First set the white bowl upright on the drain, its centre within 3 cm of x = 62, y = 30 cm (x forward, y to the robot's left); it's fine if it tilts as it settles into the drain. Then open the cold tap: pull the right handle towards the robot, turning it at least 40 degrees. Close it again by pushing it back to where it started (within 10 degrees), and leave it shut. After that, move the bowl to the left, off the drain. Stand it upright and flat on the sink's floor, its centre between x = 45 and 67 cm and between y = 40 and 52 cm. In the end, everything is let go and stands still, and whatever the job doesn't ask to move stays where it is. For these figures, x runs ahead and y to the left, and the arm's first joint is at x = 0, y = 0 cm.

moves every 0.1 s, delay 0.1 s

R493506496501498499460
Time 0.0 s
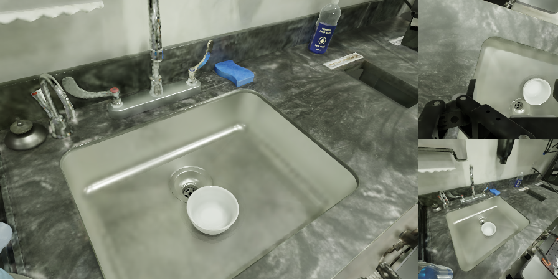C545 R586546348504598483436489424088e660463269

R486513493502497499460
R476522488503494498463
R469528486504493497473
R469529487505494497482
R469530488505494497492
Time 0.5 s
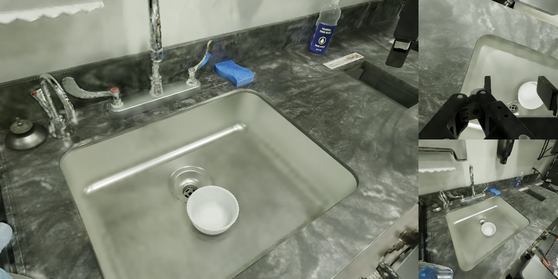C545 R579551344507598484441491420052e658463271

R469530489506493497500
R468530489506493497500
R477522493505495498500
R476522493505495498500
R475524493506495498500
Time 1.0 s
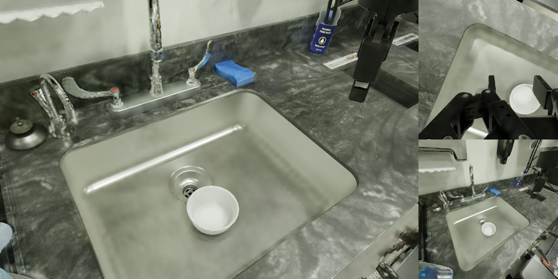C545 R568561338512599489449497414048e652463274

R470528490507494498500
R476522492506496498500
R475523491505495498500
R473524492505494499500
R468527490506493499500
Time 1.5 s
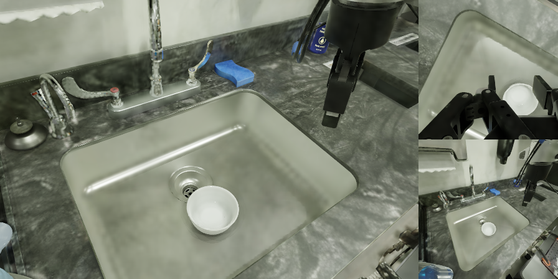C545 R559570333515599495456502410048e646464277

R474521493505495499500
R472522492505495499500
R469522493506495499500
R464525491506494499500
R471519493505496499500
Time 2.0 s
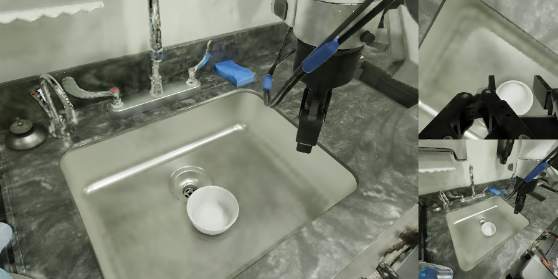C545 R551579328516599502464508407048e640465281

R469521492505495499500
R466523493505495500500
R462526491506493500500
R469521493504495500500
R468522492504495500500
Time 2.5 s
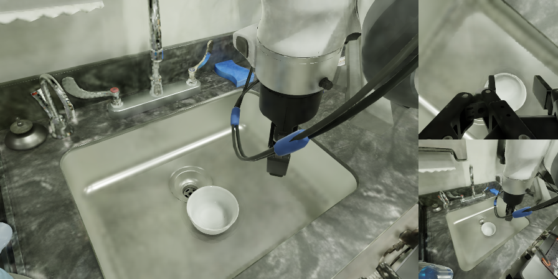C545 R541588323518598508472513405048e631468285

R466524492505495500500
R462527490506494500500
R469521491504496500500
R468524491504495500500
R467527493504495501500
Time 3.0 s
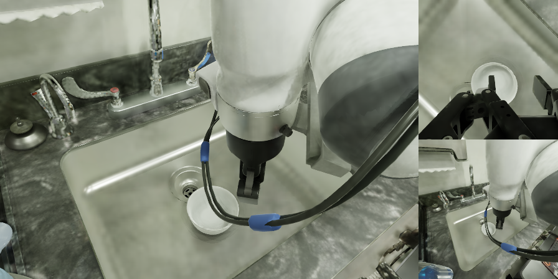C545 R532597318518597514480518404048e621473289

R464531492505494501500
R471525494504496501500
R473529495504496501500
R473533498504496501500
R474536500504496501500
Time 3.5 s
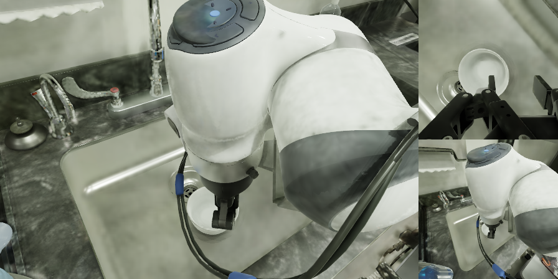C545 R523607314518596520487522403048e612478292

R478531500503497501500
R483529503503498501500
R487525506503499502500
R490521508503500502500
R491518507
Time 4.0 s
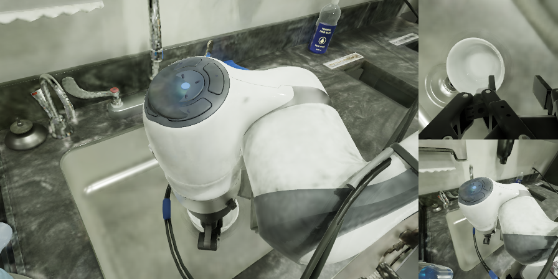C545 R519619313517596523492524403048e604485294

R492515506
R492512505
R492511505
R492510505
R493508504
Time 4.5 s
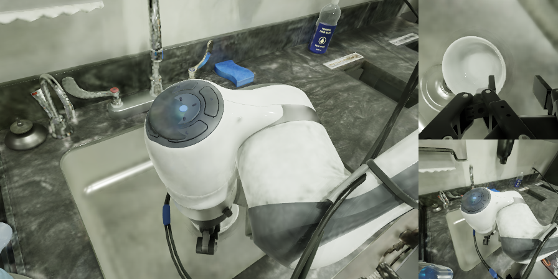C545 R519624314517596523492525403048e601488295

R493507504
R493507504
R493505504
R493503504
R493501503
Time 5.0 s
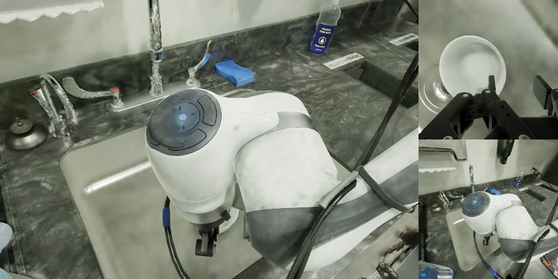C545 R519627315517596523492525403048e600489296

R493500503
R495500502
R497500502
hold
hold
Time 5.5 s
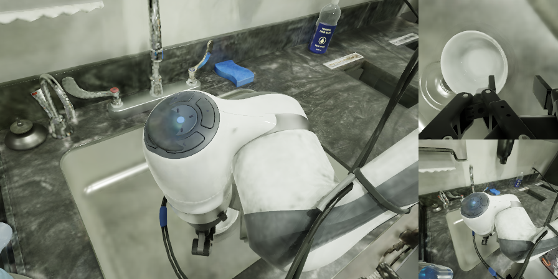C545 R517627315516596524491526404048e600490295

hold
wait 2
R501509502500499500500
R502518504
R504526506
R505531507
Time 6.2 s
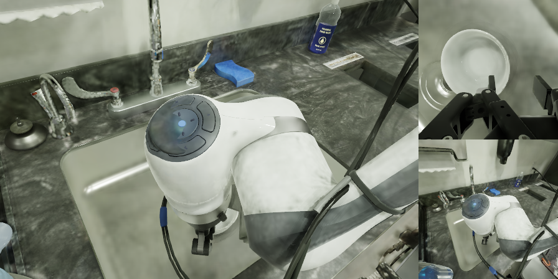C545 R517629317515596525491526404048e599491296

R505530507
R504528507
R503526506
R502524506
R501517504
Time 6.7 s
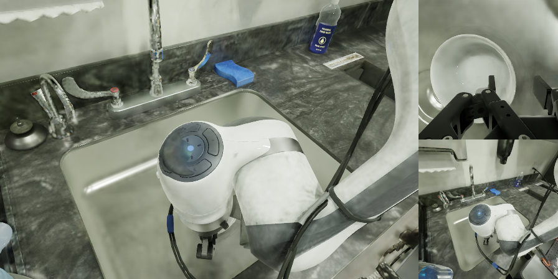C545 R520641319516596525492526404048e595496298

R500511502
R499505501500500500492
R498501501500500500492
R499499501500500500460
R499499501500500500460
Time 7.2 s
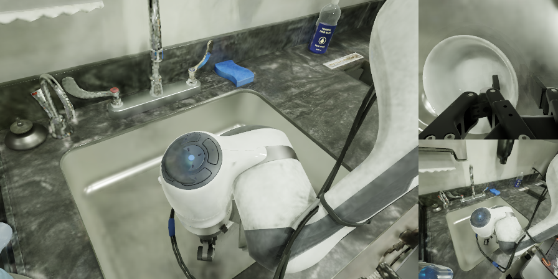C545 R520645320516596524492526404039e593499299

R500500500500500500463
R500500500500500500472
R501501500500500500481
R501501500500500500491
R501493500500500500494
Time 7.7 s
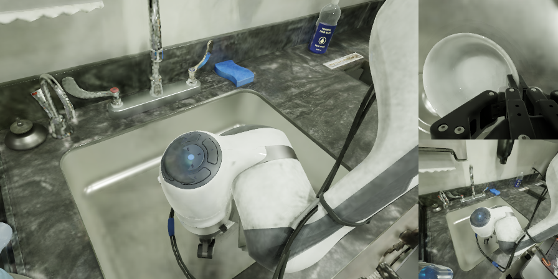C545 R520645320516596524491526404006e593499299

R501486500500500500494
R501478500500500500494
R501470500
R502469499
R505472498
R509478497
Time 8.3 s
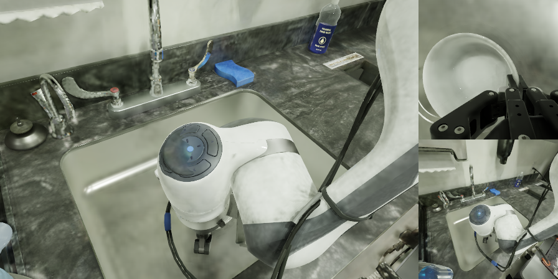C545 R517641321513596525491527404006e594497299

R512484496499500496494
R513487496499500496494
R513488496499500496494
R510488497
R507490498
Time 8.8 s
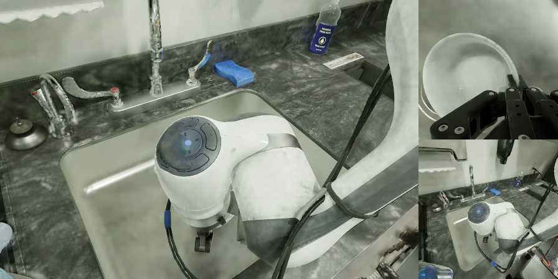C545 R518638320515596525491527404006e596495298

R505494500
R502498501
R501502501
R499503500
R498503500
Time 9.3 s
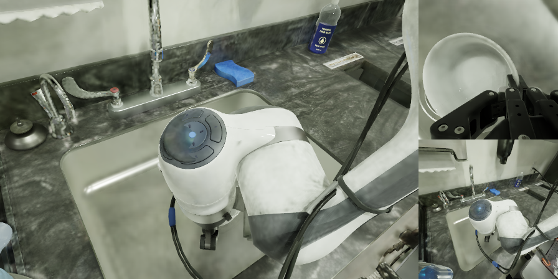C545 R520635320516595525492527404006e597493298

R497502499
R497502500
R497502500
R497502500
R497502500
R497502500
R496503509500492501494
R495503517500485501494
R494503526500479501494
R494504531500476502494
R494504532500475502494
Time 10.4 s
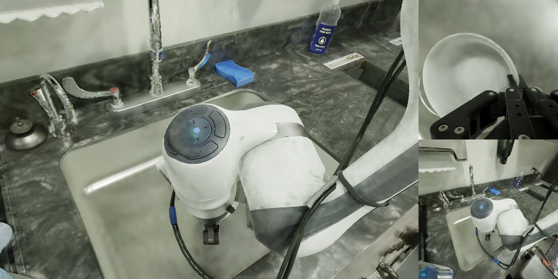C545 R520635324514595527505526404006e598493299

R495504531500474502494
R495504529500473502494
R495504528500473502494
R496503527500473502494
R496503527500473502494
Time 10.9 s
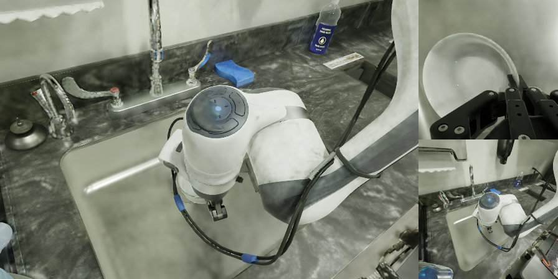C545 R518636336505596529534526410006e600494305

R496504527500473502494
R495505526500473502494
R495514523500475502494
R495520519500478502494
R494520512500484502494
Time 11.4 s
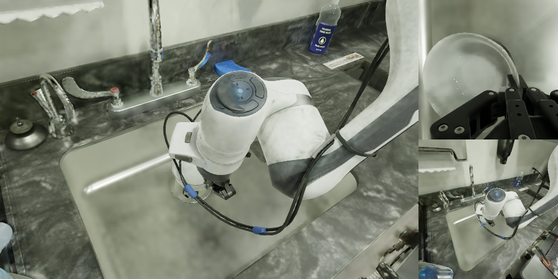C545 R518637347496596529561525424006e602496310

R493521506500490502494
R491520503500494503494
R490518501500496503494
R491513502500496503494
R492511502501497503494
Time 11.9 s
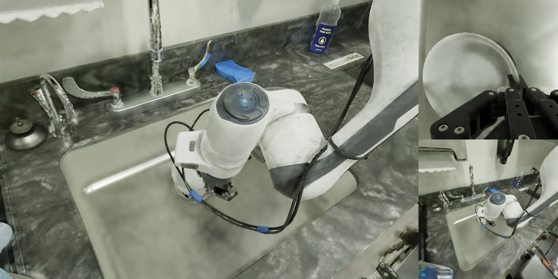C545 R518644348494596527567524430006e600500314

R492510502501497503494
R492511502501497503494
R492511501501498503494
R493509501501498503494
R493508501501498503494
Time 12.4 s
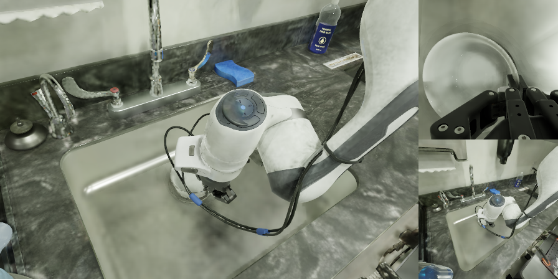C545 R518648349493596527568524431006e599502315

R493508501501499503494
R494508500501499502494
R495507500
R496507500
R496506500
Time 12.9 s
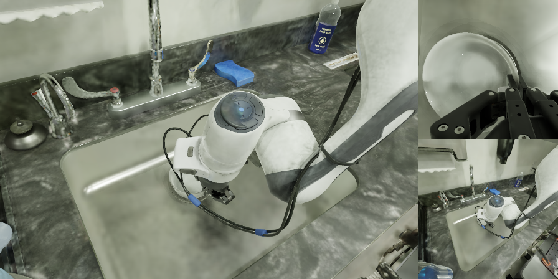C545 R517649349493596527568524431006e598503315

R497505500
R497505500
R497504500
R497504500
R497504500
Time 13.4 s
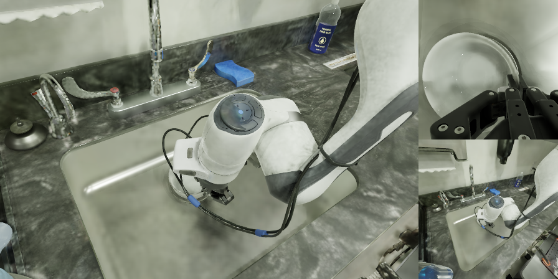C545 R517649349493596527568525431006e598504315

R497504500
R497504500
R497504500
R497504500
R497504500
R497504500
R497504500
R497504500500499502540
